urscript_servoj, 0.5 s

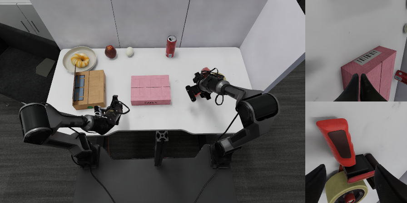R joints 20 89 -43 -32 25 -69, 325 -242 101, 46 -6 -89, 82 42 39, 57. L joints -65 76 -15 -91 -38 -46, 217 172 105, 71 -10 -69, 69 -1 72, 0. Camera -187 14 934, 46 -1 -89, 0 -100 1
servoj([0.3567, 1.5560, -0.7422, -0.5529, 0.4355, -1.2011]) # right
rq_move(110) # right
servoj([-1.1307, 1.3228, -0.2578, -1.5946, -0.6683, -0.7968]) # left
rq_move(255) # left

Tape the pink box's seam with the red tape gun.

servoj([0.2863, 1.6305, -0.7162, -0.6435, 0.3236, -1.3260]) # right
servoj([-1.1216, 1.3104, -0.2719, -1.5847, -0.7047, -0.8090]) # left
